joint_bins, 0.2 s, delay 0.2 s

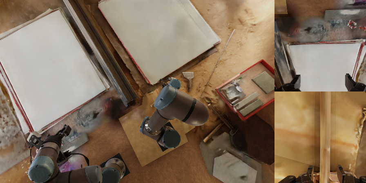R joints 31 -71 149 -167 -90 23, 279 -427 18, 0 0 -100, 99 15 0, 49. L joints 71 -127 112 -102 -81 -15, 373 282 518, 48 1 -88, 0 100 1, 87. Camera 196 -87 1408, 16 -9 -98, -52 -86 0

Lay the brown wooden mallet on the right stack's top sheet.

128 131 128 125 128 128 146 128 128 128 128 128 128 254
